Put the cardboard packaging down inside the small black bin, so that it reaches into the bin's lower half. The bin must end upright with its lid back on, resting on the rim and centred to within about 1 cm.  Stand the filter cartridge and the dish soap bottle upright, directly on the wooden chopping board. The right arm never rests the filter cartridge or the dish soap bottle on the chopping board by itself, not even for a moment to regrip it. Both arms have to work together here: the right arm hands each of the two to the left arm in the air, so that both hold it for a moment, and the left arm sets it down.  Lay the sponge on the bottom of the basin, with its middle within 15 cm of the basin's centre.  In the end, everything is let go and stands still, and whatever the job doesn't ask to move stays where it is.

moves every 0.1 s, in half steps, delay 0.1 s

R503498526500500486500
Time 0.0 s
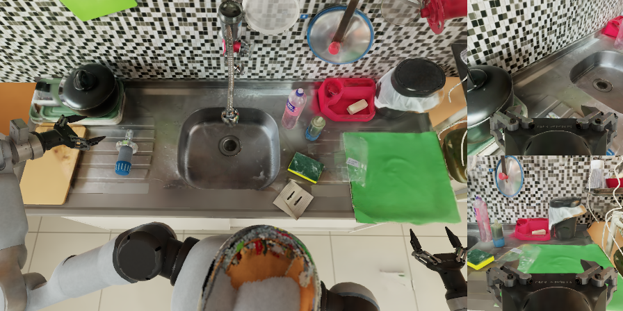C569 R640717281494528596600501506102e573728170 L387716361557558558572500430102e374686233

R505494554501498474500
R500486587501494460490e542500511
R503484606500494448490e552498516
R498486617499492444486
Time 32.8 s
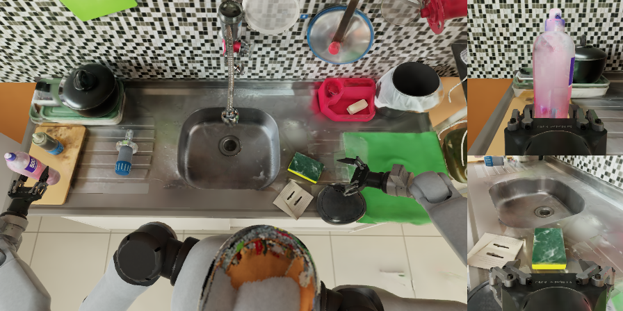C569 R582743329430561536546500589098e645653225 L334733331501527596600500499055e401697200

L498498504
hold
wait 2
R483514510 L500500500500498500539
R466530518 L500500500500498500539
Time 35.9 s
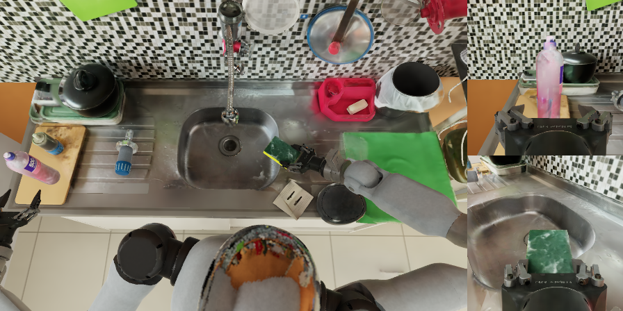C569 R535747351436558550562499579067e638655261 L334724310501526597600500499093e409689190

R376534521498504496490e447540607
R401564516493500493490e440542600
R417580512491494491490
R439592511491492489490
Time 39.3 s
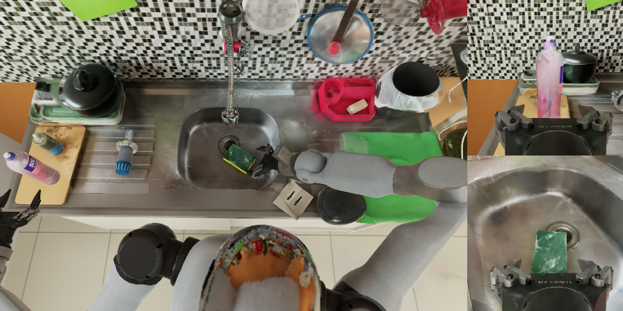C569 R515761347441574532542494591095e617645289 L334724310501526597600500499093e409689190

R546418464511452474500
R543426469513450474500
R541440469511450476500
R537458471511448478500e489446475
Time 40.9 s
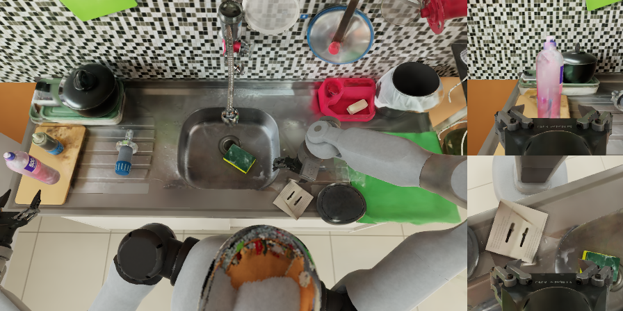C569 R545745324482598495406484532095e608614280 L334724310501526597600500499093e409689190

R525516471508446483505e512514501
R519526474506452487500
R519532474507458489500
R511546476503472494500
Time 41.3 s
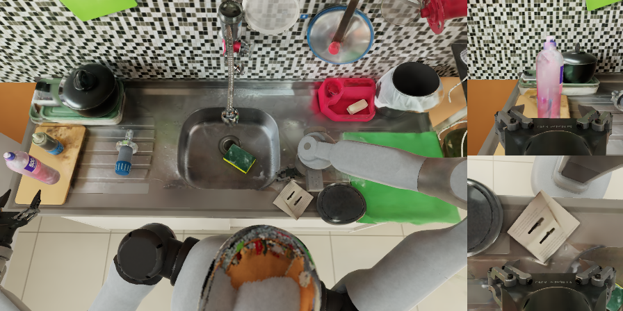C569 R551750320497600500401497490100e609616282 L334724310501526597600500499093e409689190

R506558481500484496500
R505540487500494498500
R499514492
hold
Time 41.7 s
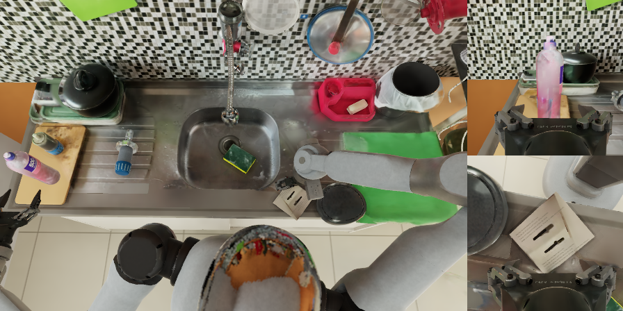C569 R552758318499600500401499483100e609620285 L334724310501526597600500499093e409689190

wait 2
R500504498
R498510500
R498514498
R500510498
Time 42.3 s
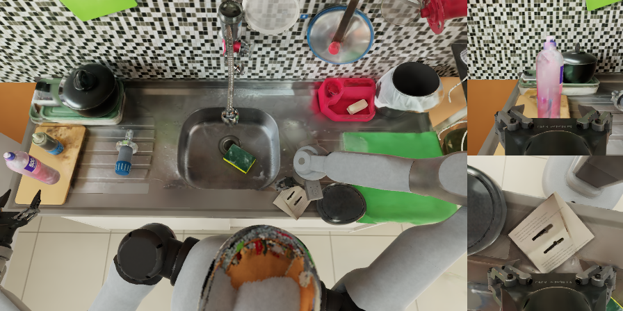C569 R552759318499600500401499483100e609621285 L334724310501526597600500499093e409689190

R502508500
R500508502
R500508500
R500508500e508516503
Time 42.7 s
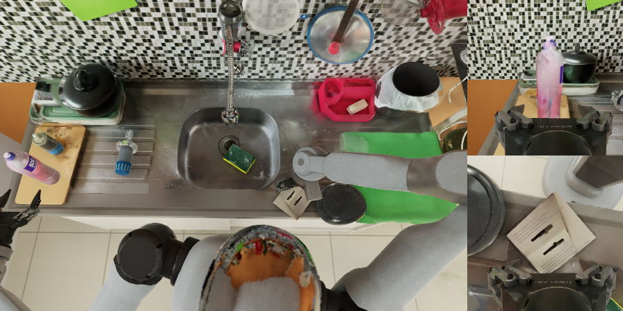C569 R552760317498600500401499483100e609623286 L334724310501526597600500499093e409689190

R502508500e510516503
R500506500
R500506502
R500506502
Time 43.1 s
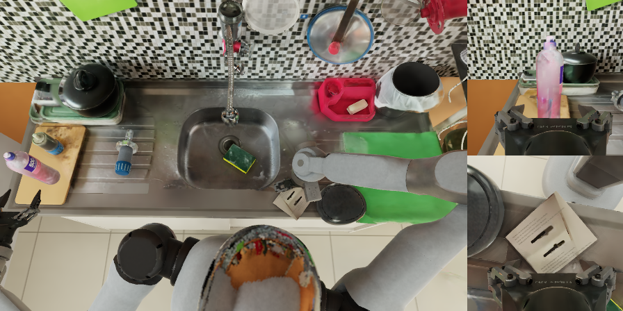C569 R552762317499600500401499483100e610624287 L334724310501526597600500499093e409689190

R500506500
R500500500
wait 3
R500498500
R500496500
R503498492
R504498481
R499498478498492500500
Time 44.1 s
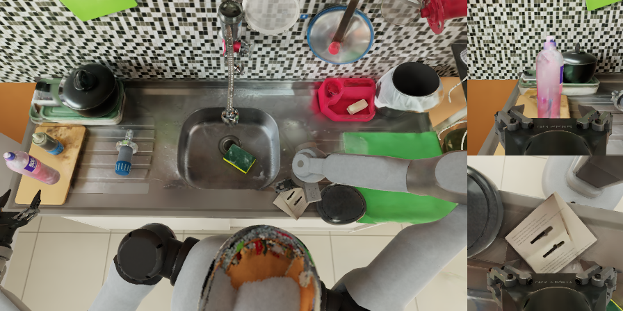C569 R552762316498600500401498483101e610625287 L334724310501526597600500499093e409689190

R498498480498484500500
R494498481500482502500
R491498477500482502500
R491498473498482502500
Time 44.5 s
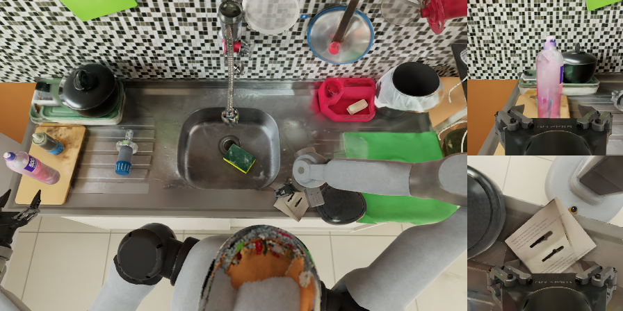C569 R551762312498600500404498471101e611624285 L334724310501526597600500499093e409689190

R491498475498480502500
R491498477498480502500
R491498477498482502500
R491498477498482502500
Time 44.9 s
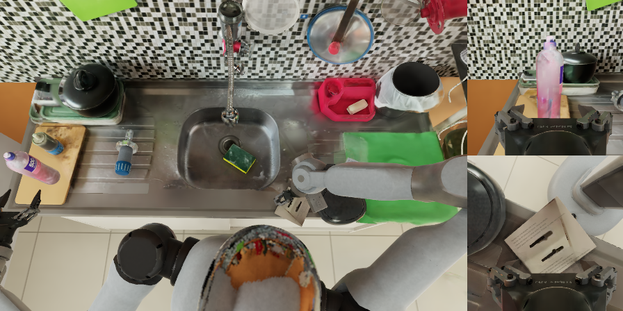C569 R550762308497600499409497460101e612624285 L334724310501526597600500499093e409689190

R491498475498482502500e490484499
R494498485498490502500e488484499
R501498494
hold
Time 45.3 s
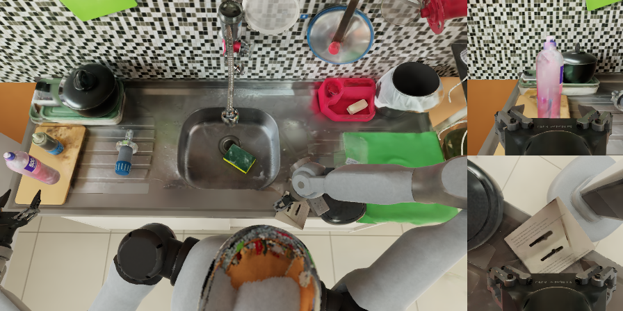C569 R548761305496600498413495451101e612622283 L334724310501526597600500499093e409689190

hold
R498478504503502506500
R495456511506504513500
R496452515512506529494
R495458513515508542494e595516384
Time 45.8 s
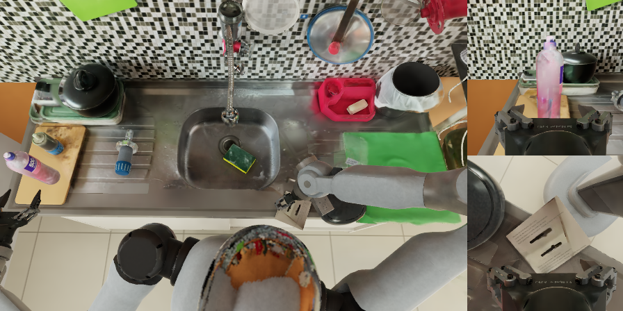C569 R547755307484599503413488452100e620623273 L334724310501526597600500499093e409689190

R498466504514514551480e602540359
R503470506517516554483
R500472504517516556479
R500474504517516556487e559588356
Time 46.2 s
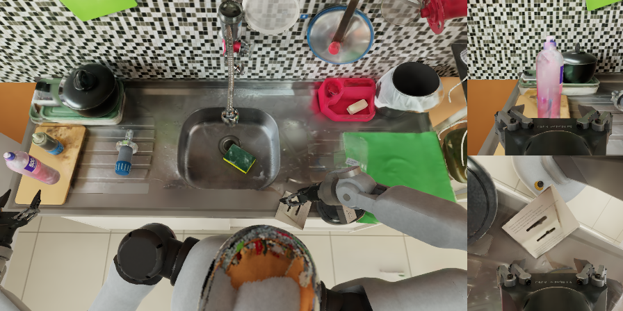C569 R546748309449584518420461455078e638634245 L334724310501526597600500499093e409689190

R502474502515518557482e536586369
R508476501513520555487
R508476497509522555481
R507478491507524556487
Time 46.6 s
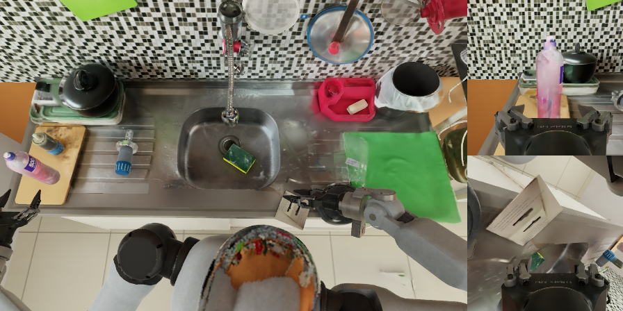C569 R545741309422553533437435458057e644651220 L334724310501526597600500499093e409689190

R510482483502528552487
R511484474496530551493
R508480469490534552500
R509484461486536548500
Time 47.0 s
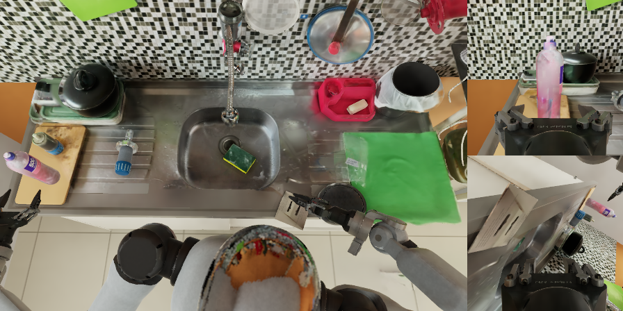C569 R547736306416526549456417467046e642661204 L334724310501526597600500499093e409689190

R506484453482536547500
R506480449477536545500e424544358
R505484443475538543500
R507490441475538541500
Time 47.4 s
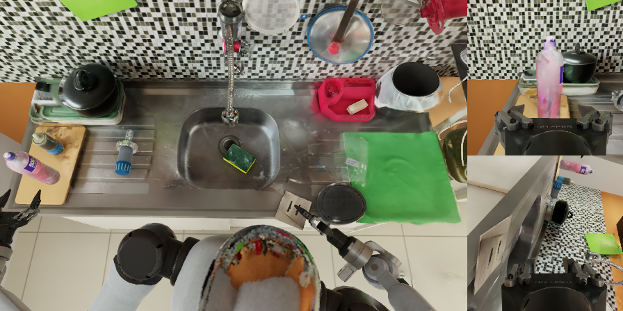C569 R549733295429507570483402492045e629670177 L334724310501526597600500499093e409689190

R506516431474540537500
R507538425478544533500
R499578430488538516500
R497610440496530497500
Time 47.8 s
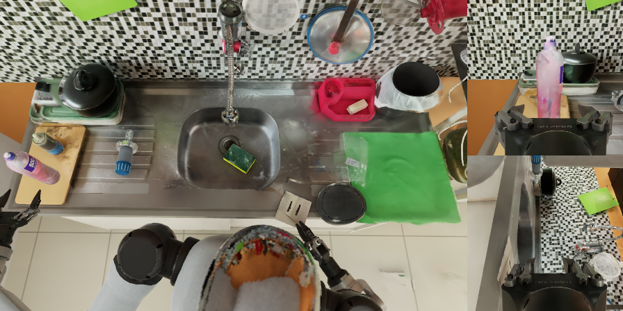C569 R549737282448503585503400506045e614670161 L334724310501526597600500499093e409689190

R499602458501520492500
R500582470503514492500
R503544488501506494500
R502516496
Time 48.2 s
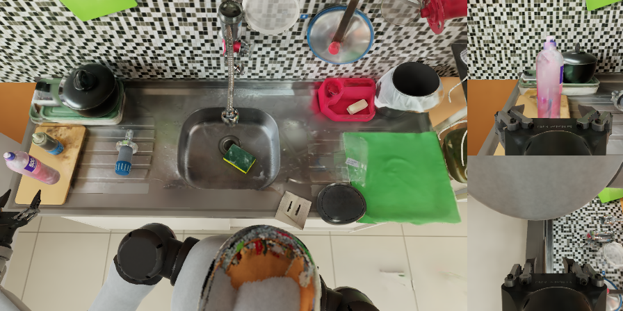C569 R549756274460505591498400505045e603679154 L334724310501526597600500499093e409689190

Re491504495
Re491504495
hold
hold
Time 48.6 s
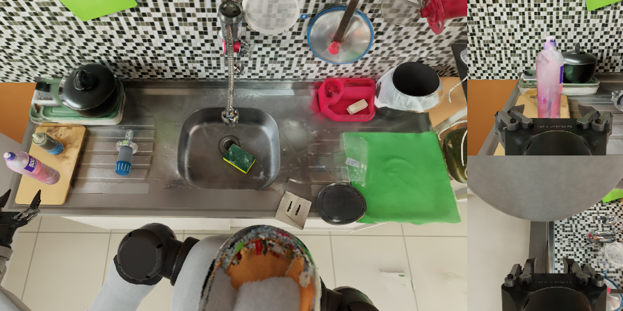C569 R549756274460505591498400505045e602681154 L334724310501526597600500499093e409689190

hold
R491502525
R480504551
R472496568
R468494570
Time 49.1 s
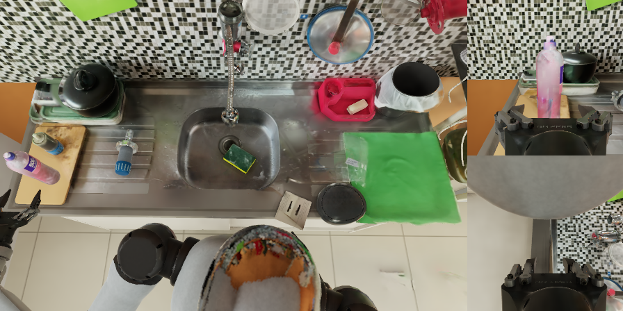C569 R546758282460507591497400506045e600687154 L334724310501526597600500499093e409689190

R473494558504500502491
R479494545504500502491
R489498524502500502460
R495496507500500502462
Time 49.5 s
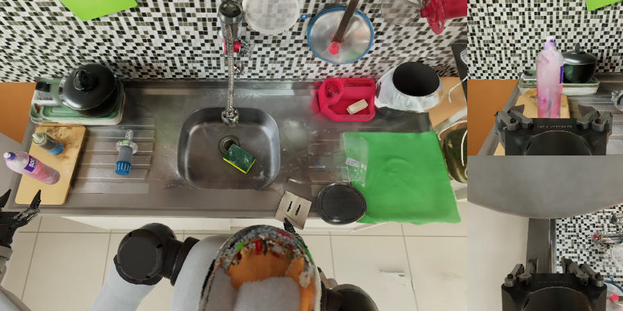C569 R543757291460505591498400505032e598695156 L334724310501526597600500499093e409689190

R496498498500500500475
R498498498500500500494
hold
hold
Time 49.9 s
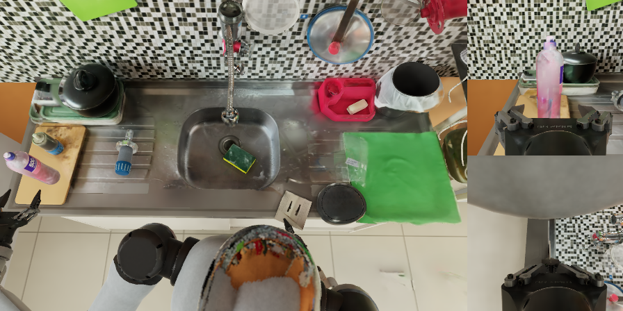C569 R542757291460505591498400504001e599695156 L334724310501526597600500499093e409689190

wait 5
R504472502500490500500
R510446501500480500500
R524430513502480498500
R529428521502484500500
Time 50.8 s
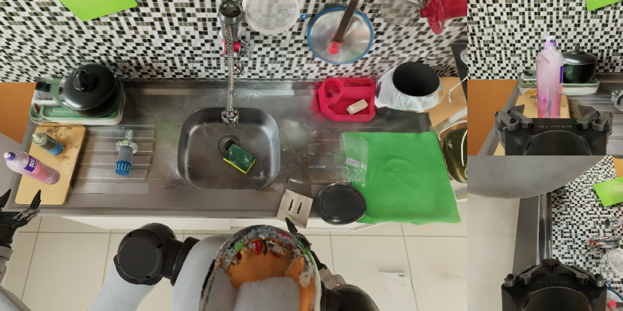C569 R544750292453505588498400505001e604690158 L334724310501526597600500499093e409689190

R543430541502492500500
R557438557500500500500
R569434572502506500500
R576430579502508500500
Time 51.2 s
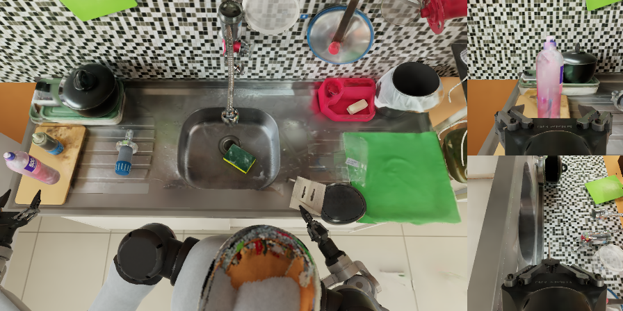C569 R556736303451505587500400506001e615684164 L334724310501526597600500499093e409689190

R579426585502508500500
R579424585502508500500
R581426585500508502500
R583428585498510504500
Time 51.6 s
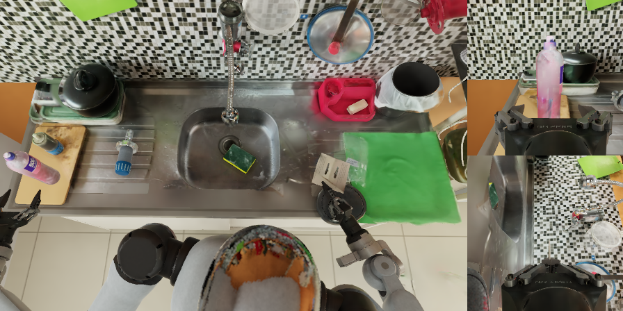C569 R573721320457505590504400507001e621683170 L334724310501526597600500499093e409689190

R587432584495512509500
R591434584492514515500
R595438583488516520500e539494552
R597440583485518524500e541484555
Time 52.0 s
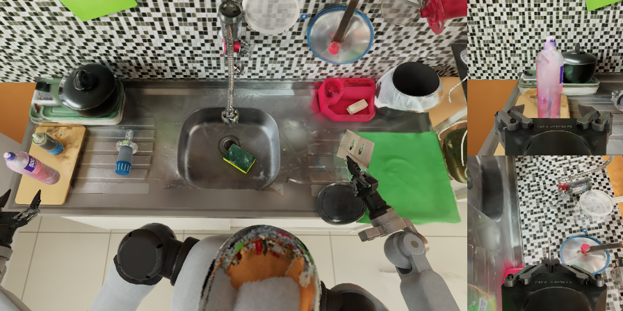C569 R589710335465506593516402513001e628682178 L334724310501526597600500499093e409689190

R601442582482520530500
R602446580478520535500
R602450576476522537500
R602452574474522537500
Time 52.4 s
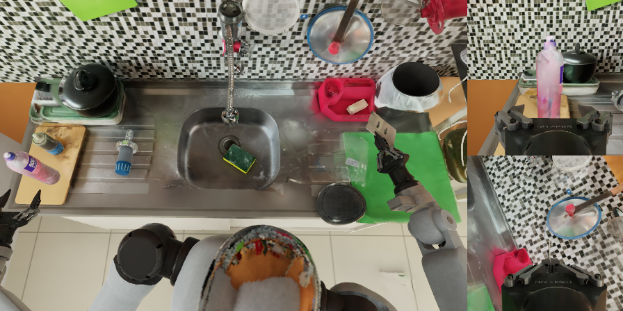C569 R612699353478516596549416525001e637672192 L334724310501526597600500499093e409689190

R597458569473522542500
R599458567473522542500
R599460567473522540500
R601458568473522540500
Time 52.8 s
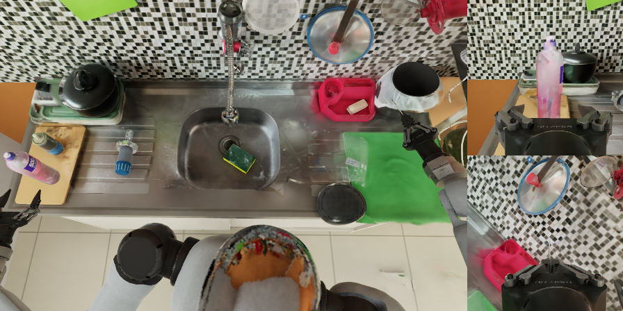C569 R630692366485530594578445530001e643655207 L334724310501526597600500499093e409689190

R601460566473522540500
R605464566473524542500
R599464565475524539500
R596464563474522537500
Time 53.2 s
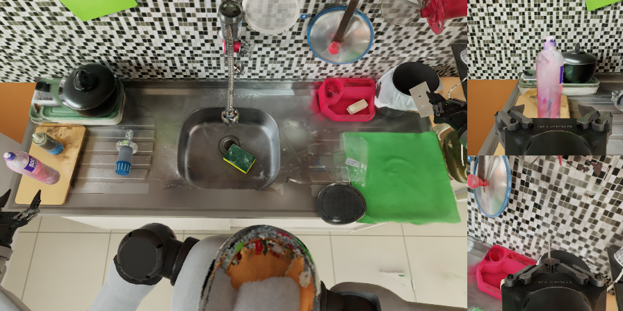C569 R646686378486543589594476526001e643641223 L334724310501526597600500499093e409689190

R579468551480518531500
R570472542485514522500
R539486521491508511500
R519492510
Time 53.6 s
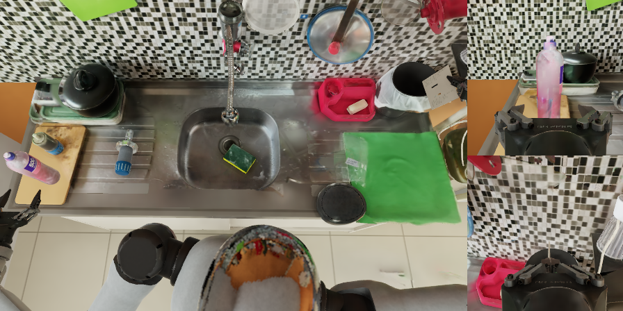C569 R661681387486553583599500517001e640633240 L334724310501526597600500499093e409689190

R502496504
R498498502
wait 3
R495500529
R491502556498500500500
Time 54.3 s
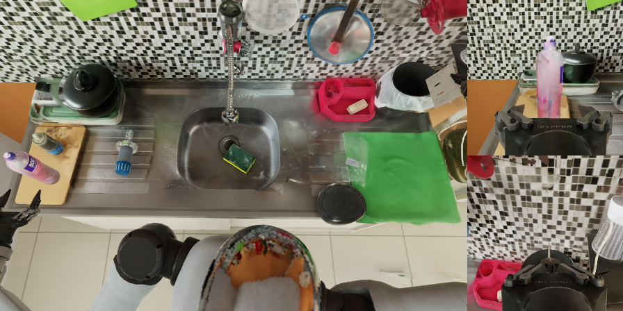C569 R661681388486553583599500516001e639633243 L334724310501526597600500499093e409689190

R485506578494498499500
R486506586494500497500
R492526580492502497500
R494546567490500497500
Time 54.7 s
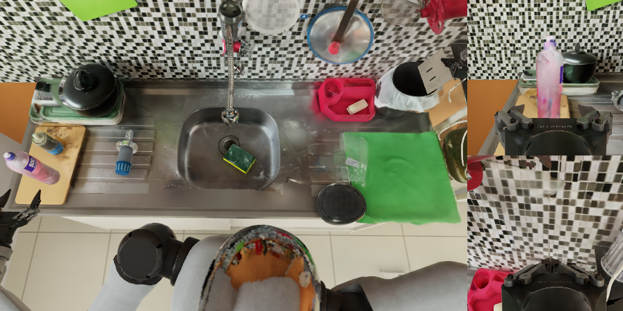C569 R657683406486557581599500517001e633634261 L334724310501526597600500499093e409689190

R501572542488500497500
R503586522488502497500
R505592509488502497500
R501592510486500498500
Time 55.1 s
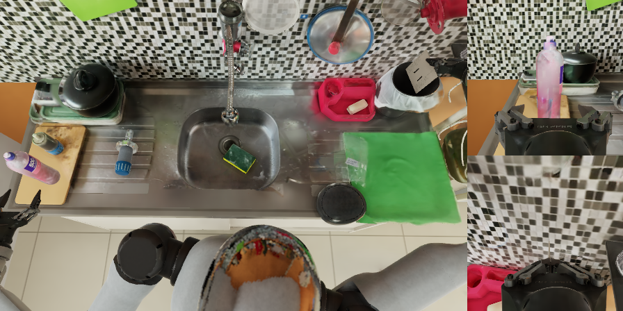C569 R656697412487563576599500517001e629639274 L334724310501526597600500499093e409689190

R499588508486500498500e478534547
R503584508488500497500
R506572503489500495500
R506560501494502497500
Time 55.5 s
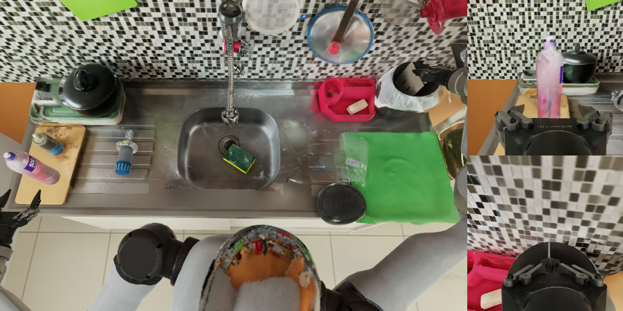C569 R656714414487570570599501517001e625646282 L334724310501526597600500499093e409689190

R504548500
R504542498
R502524500
R500506500
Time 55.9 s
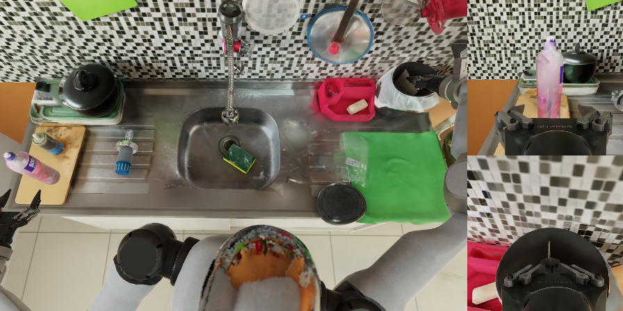C569 R656724413489572568599500516001e624651284 L334724310501526597600500499093e409689190

hold
hold
R502498500500498500519
R502498500500498500519
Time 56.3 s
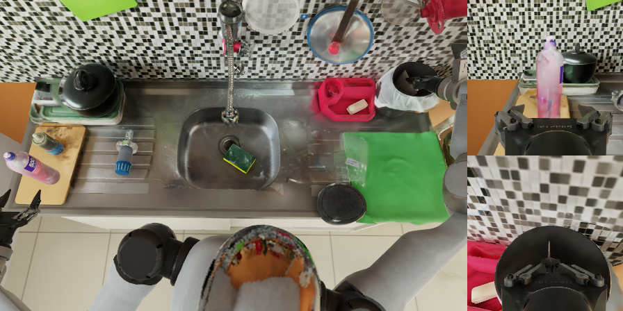C569 R656723414488572569599501517004e624651284 L334724310501526597600500499093e409689190

R502500500500500498515
R500504498500500498505
hold
R506498499
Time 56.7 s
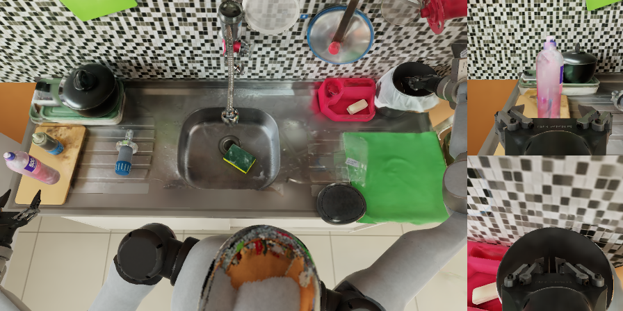C569 R656723414488572569599500517019e624650284 L334724310501526597600500499093e409689190

hold
R506480479
R505460457
R511436440502502502500
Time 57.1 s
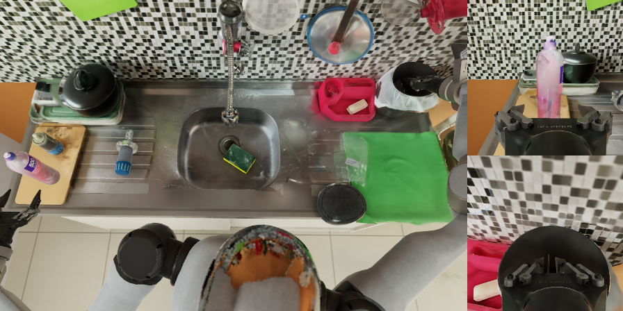C569 R657719410489572569599499517019e627646278 L334724310501526597600500499093e409689190

R510430434
R509442426517508504500
R515448426531516504500
R510472416539520507500
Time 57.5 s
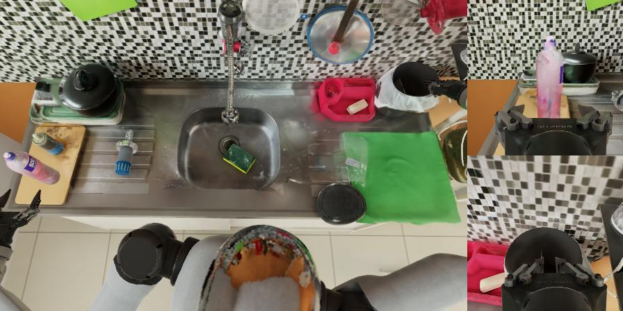C569 R663707395495563577600498508019e636639256 L334724310501526597600500499093e409689190

R503476423547524508500
R500484419552526510500
R502486417553526508500
R490496400550522500500
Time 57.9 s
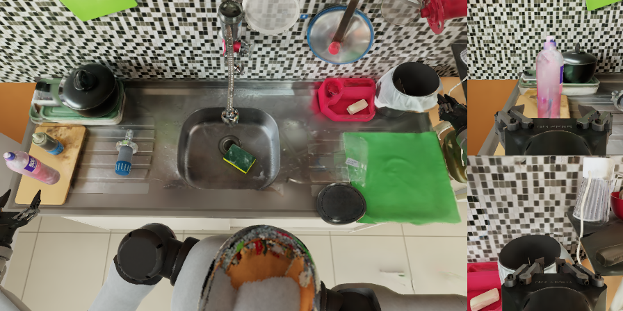C569 R668702381509534594599501490019e644647227 L334724310501526597600500499093e409689190

R480508384547520492500
R456530374532512484500
R434544375517504476500
R423542384507498471500
